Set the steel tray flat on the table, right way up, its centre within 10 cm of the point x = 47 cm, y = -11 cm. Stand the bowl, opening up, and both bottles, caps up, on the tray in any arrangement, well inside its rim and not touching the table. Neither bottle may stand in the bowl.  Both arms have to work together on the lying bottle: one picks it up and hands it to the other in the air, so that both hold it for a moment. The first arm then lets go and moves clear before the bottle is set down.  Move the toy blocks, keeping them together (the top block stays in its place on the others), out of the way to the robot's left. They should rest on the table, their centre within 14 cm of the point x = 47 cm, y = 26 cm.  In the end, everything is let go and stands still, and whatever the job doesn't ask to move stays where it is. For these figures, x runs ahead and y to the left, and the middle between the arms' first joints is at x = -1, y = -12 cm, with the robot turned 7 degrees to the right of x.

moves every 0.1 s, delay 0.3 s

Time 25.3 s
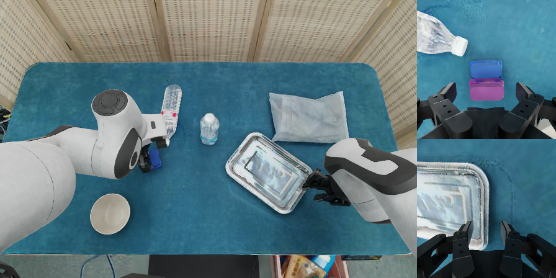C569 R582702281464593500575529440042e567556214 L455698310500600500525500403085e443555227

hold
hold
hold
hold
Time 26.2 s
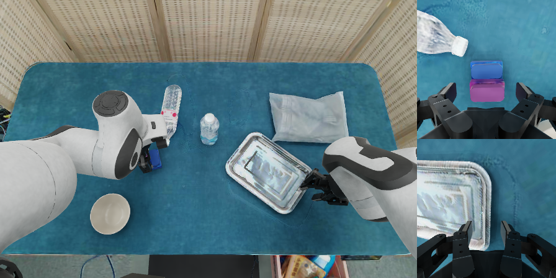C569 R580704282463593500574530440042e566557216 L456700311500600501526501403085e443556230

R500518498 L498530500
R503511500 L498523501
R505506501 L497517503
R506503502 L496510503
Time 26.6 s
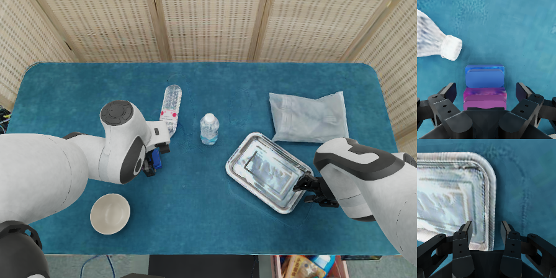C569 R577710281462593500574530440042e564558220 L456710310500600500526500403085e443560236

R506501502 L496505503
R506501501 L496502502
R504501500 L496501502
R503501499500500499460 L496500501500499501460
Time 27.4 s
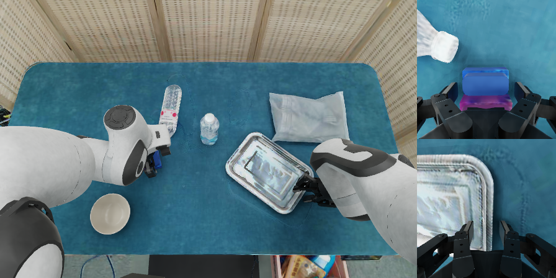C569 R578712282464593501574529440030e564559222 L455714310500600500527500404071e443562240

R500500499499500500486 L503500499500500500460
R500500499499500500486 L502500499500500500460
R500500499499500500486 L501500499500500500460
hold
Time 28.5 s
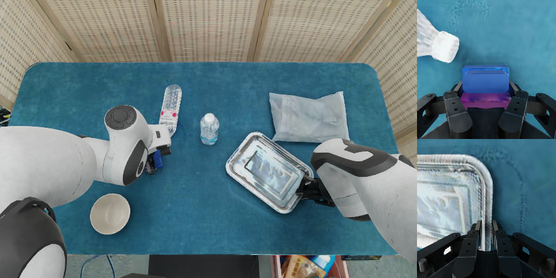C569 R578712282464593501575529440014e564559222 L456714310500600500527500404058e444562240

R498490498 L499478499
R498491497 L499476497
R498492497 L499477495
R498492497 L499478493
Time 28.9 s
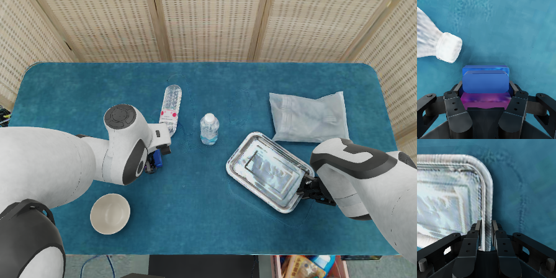C569 R579710282465594500575528441014e564559221 L456712312500600502527502404058e444562239

R498492498 L499478493
R497494498 L500479492
R497496498 L500479491
R497499498 L500481491
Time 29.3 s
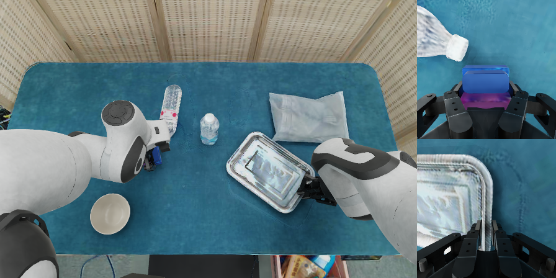C569 R579709282464593500575528440014e565558220 L456708312500600502527502404058e443560237

R498501498 L500484491
R499502499 L500486490
R499502499 L500489490
R500502500 L501490490
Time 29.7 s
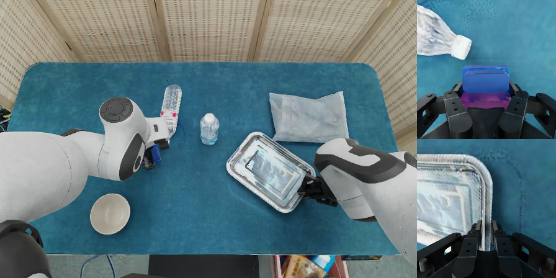C569 R578708282463593500574529439013e565558219 L455706313499600502527502404058e443559235

R500502500 L501490490
R500502500 L501490490
L501490491
R500502500 L501492494
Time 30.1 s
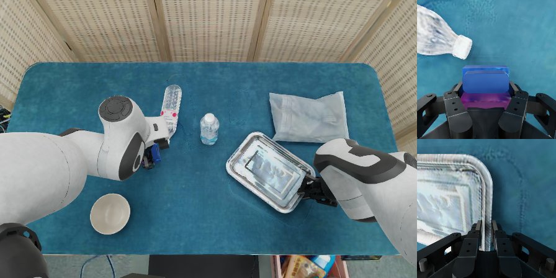C569 R578708281463593500574529439013e565558219 L455705312499600502528502404058e443558234

R501502500 L500496496
R501502500 L499499499
R501502500 L498501500
R501502500 L498502501
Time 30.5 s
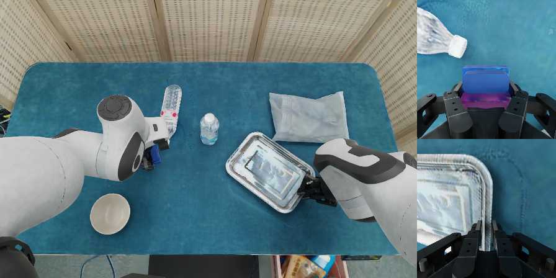C569 R578708281463593500574529440013e565558219 L456702310500600500527500404058e443557231

R501502500 L498502502
R501502500 L499502502
R501502500 L500502502
R501502500 L501502502
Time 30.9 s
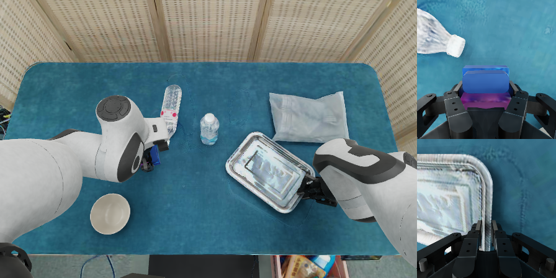C569 R578708281463593500574529440013e565558219 L456702310500600500527500404058e443557230

R501502500 L501502502
R501502500 L500502502
R501502500 L500502502
L500502502
R497501496500497500490 L493502502
R492501492500495500490 L486503502
R485501488500492500490 L476503502
R479500485500490500490 L470503501
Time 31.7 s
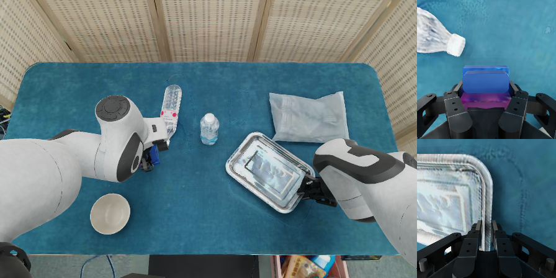C569 R578708281464593500575529440013e565558219 L455702310500600500527500404058e443557231

R471499484501486500490 L460503500
R464496485501483500490 L452503500
R454494492502479501490 L441503499
R446492498502476501490 L434503498
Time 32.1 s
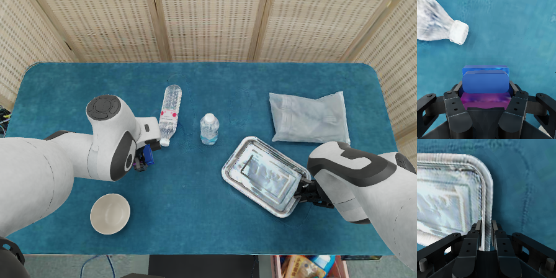C569 R574710278464593495580528447013e563558219 L448703310500600500527500404058e440557231

R441491511502475502490 L433505498
R439491521502475502490 L436507498
R443491532502477502490 L450516500
R448493539501480502490 L463524503
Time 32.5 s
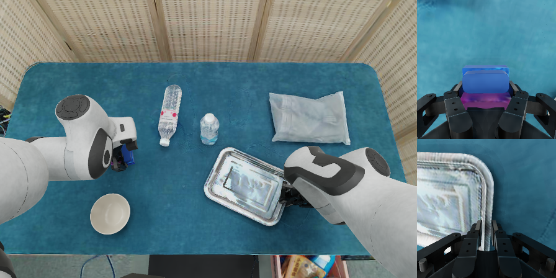C569 R560711276467593486590527467014e560558219 L429703310500600499527499404058e436557231

R458497540500484502490 L479528506
R465500540499488502490 L490528507
R474503534499491501490 L496524508
R480504530499494501490 L497519508
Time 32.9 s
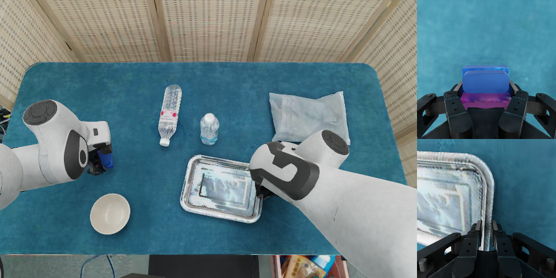C569 R543709283471594481596528490013e555559221 L415708308501600499527499404058e432559234

R485504525499496501490 L497512508
R487503522499497501490 L498506508
R491501517 L498503507
R500500500500500500490 L500500500500500500490
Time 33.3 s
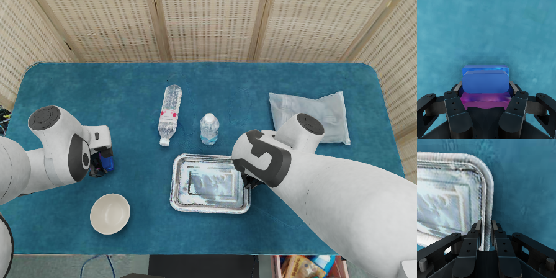C569 R536711290473594478596528499013e551563226 L415714308501600498527498404058e430562239

hold
hold
hold
hold
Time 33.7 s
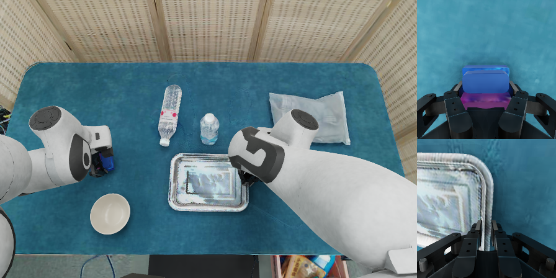C569 R535711291473594477596528500013e550564227 L415714308501600498527498404058e430562240

hold
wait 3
R500500499500500500529 L500500500500500500527
R500500499500500500529 L500500500500500500527
R500500499500500500529 L500500500500500500527
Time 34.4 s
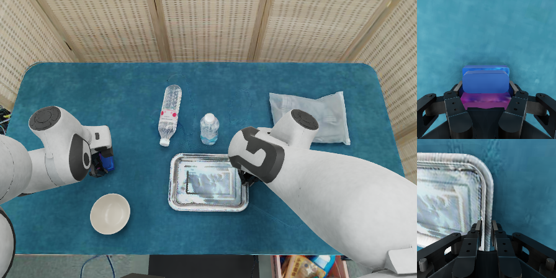C569 R535711291473594477596528500013e550564227 L415714308501600498527498404058e430562240

R500497503501501500520 L500500500500500500520
R502487507501501501512 L500492500500500500510
R503480507 L500484500
R503468509 L500473500
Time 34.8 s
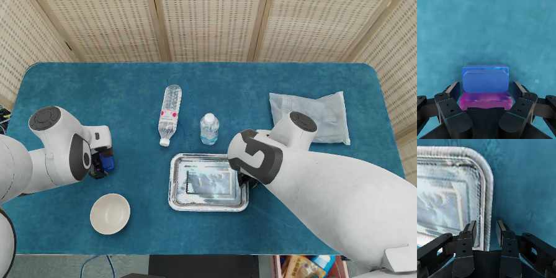C569 R535712289473593476596527501038e550564227 L415714308501600498527498404083e431562239

R502457510 L500462501
R496440515501501500500 L501448494499498500461
R492428520502501499500 L502438487497496499461
R480421531503502497530 L507444462492490497465
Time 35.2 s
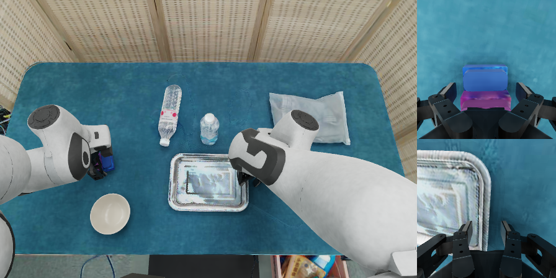C569 R537709291474594478596526501042e551562225 L415711308501600498527497404084e431560236

R471419538505502496530 L511454439487483494475
R459427546506502493527 L514469427485480493485
R452436550506502492519 L515479424485479494494
R447444553506502490511 L511491439487482495500
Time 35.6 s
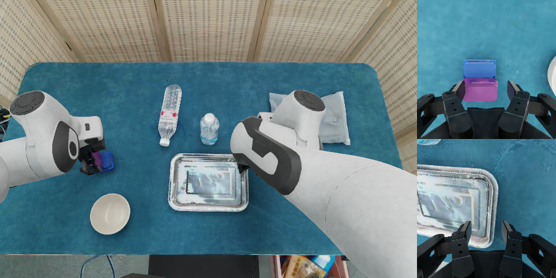C569 R534691299478596482597523502053e554558218 L416696302505599490533489406051e433555225

R447449555506502490500 L508499455489484496500
R451455554505502490500 L504507472491486497500
R456460553505503490500 L500513484493488499500
R464474547504503491500 L498510492495491500500
